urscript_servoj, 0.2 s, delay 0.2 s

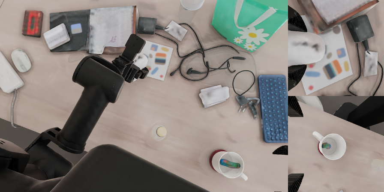R joints 21 -123 38 -118 -17 -19 21, 180 -384 201, -11 33 -94, 96 29 -1, 105. L joints 3 1 -12 -111 -8 75 -6, 399 144 48, 45 -10 -89, -23 -97 0, 68. Camera 151 23 940, 16 6 -99, 34 -94 0
servoj([0.3607, -2.1539, 0.6645, -2.0677, -0.2987, -0.3391, 0.3646]) # right
rq_move(0) # right
servoj([0.0585, 0.0104, -0.2022, -1.9407, -0.1324, 1.3112, -0.1106]) # left
rq_move(91) # left

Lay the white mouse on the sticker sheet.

servoj([0.0411, 0.0529, -0.2204, -1.8757, 0.0169, 1.2524, 0.0103]) # left
rq_move(191) # left
